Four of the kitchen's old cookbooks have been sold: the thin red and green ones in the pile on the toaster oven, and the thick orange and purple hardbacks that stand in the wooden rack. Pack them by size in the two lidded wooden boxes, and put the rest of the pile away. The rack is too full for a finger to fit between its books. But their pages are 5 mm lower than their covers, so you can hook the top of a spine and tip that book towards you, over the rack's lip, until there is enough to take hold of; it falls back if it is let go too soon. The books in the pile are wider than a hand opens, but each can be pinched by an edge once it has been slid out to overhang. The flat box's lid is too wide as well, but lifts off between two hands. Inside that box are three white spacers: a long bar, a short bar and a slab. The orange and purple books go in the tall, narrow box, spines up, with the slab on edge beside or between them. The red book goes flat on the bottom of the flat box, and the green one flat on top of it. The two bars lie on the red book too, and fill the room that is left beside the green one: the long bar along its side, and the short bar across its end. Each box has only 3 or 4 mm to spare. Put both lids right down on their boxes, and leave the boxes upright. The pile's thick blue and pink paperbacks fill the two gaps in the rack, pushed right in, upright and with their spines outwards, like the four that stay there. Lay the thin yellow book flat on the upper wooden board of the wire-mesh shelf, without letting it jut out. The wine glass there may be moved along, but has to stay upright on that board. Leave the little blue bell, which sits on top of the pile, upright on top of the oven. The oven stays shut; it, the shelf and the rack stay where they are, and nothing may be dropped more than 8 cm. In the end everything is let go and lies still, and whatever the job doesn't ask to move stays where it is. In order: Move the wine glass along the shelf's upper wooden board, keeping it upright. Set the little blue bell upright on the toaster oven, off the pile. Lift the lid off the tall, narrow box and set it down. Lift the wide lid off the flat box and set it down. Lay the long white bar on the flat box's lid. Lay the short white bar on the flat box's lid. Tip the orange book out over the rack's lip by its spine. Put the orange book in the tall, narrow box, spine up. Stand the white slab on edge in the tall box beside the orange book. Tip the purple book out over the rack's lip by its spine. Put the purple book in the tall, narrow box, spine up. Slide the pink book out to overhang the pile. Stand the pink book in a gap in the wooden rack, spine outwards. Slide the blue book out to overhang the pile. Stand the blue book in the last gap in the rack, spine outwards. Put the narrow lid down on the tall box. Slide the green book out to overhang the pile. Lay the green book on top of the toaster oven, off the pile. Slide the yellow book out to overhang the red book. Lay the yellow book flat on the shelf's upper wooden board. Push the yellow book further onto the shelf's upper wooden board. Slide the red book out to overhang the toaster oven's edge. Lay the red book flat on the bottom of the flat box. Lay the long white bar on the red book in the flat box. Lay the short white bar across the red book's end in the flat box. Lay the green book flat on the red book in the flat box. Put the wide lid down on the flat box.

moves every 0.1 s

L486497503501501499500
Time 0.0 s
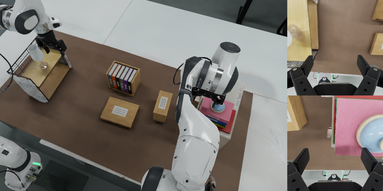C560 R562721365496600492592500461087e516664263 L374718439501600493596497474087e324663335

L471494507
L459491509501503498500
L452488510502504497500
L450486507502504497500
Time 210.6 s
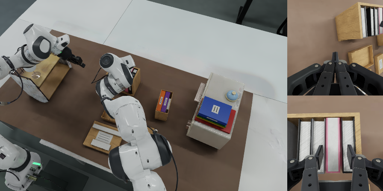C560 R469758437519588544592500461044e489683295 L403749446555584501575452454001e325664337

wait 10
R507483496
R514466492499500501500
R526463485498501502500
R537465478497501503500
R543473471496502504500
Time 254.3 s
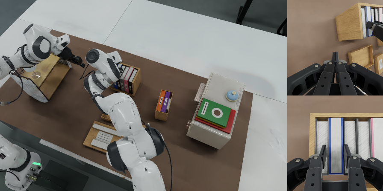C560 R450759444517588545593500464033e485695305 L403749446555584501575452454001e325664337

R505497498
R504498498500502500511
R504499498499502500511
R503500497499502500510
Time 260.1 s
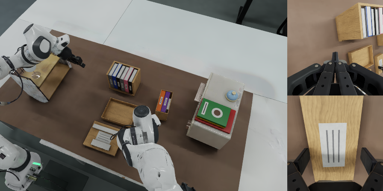C560 R493794345503600496595496469086e506661251 L403749446555584501575452454001e325664337

R500492509504498503500
R500492509504498503500
R500492509504498503500
R501493508503499503500
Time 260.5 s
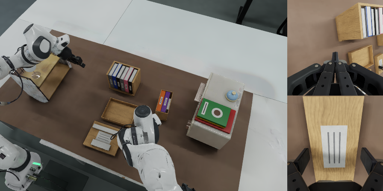C560 R493793346501600499595498470086e506661250 L403749446555584501575452454001e325664337

R501495505
R500497502
hold
hold
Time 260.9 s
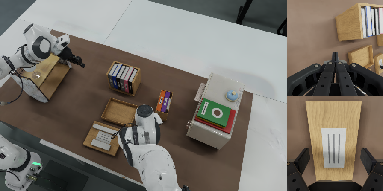C560 R493791347500600500595500470086e507661249 L403749446555584501575452454001e325664337

R498502500
R499501500
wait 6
R498507500
R498512500
R498515500
R499514501
R499515502
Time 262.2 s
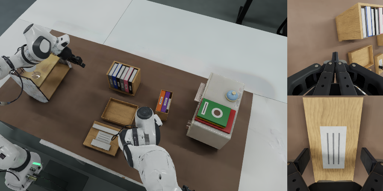C560 R493793346500600500595501470086e507661249 L403749446555584501575452454001e325664337

R499515503
R499516504
R498517504
R498518504
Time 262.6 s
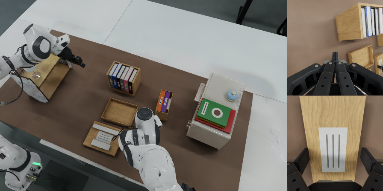C560 R493796346500600501595501470086e506661251 L403749446555584501575452454001e325664337

R498515504
R499512503
R499509503
R499507503
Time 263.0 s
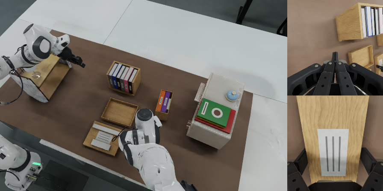C560 R493798346500600500595501470086e506661253 L403749446555584501575452454001e325664337

R499506504
R499506504
R499506503
R499505503
R499502503
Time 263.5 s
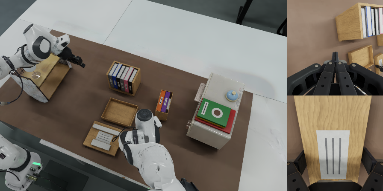C560 R493800346500600500595500470086e506662254 L403749446555584501575452454001e325664337

R499500504
R499498503
R499498502
hold
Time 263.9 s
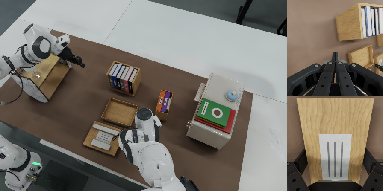C560 R493800347500600500595500470086e506662255 L403749446555584501575452454001e325664337

hold
R500499498
R500499498
R500499498
R501499498
R501499498
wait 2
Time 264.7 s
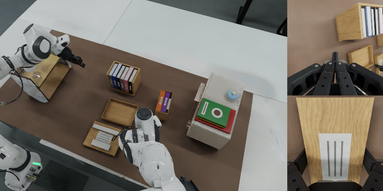C560 R493800347500600500595500470086e506662255 L403749446555584501575452454001e325664337

hold
hold
R500499500500500499460
R500499500500500499460
R500499500500499499460
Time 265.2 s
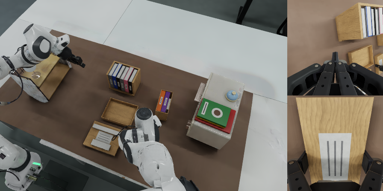C560 R493799347500600499595500469080e506662255 L403749446555584501575452454001e325664337

R501500499500499499460
R501500500500499499460
R501500500500499499460
hold
hold
